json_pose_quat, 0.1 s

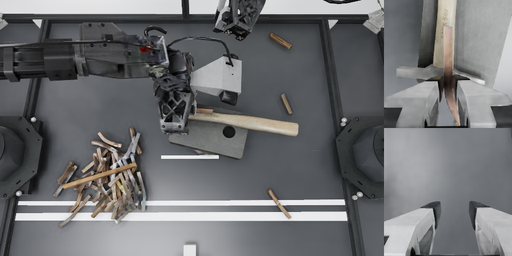R 291 -67 160, 7 50 -86, 99 -14 0, 27. L 80 1 155, 0 -19 -98, -100 8 -1, 8. Camera -131 -13 704, 29 1 -96, 0 -100 -1
{"right": {"position": [0.291, -0.067, 0.160], "rotation": [0.173, -0.727, -0.634, -0.198], "gripper": 0.027}, "left": {"position": [0.080, 0.001, 0.155], "rotation": [0.064, 0.676, -0.730, 0.068], "gripper": 0.008}}

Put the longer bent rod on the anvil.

{"right": {"gripper": 0.028}, "left": {"position": [0.050, -0.033, 0.150], "rotation": [0.073, 0.614, -0.784, 0.060], "gripper": 0.000}}
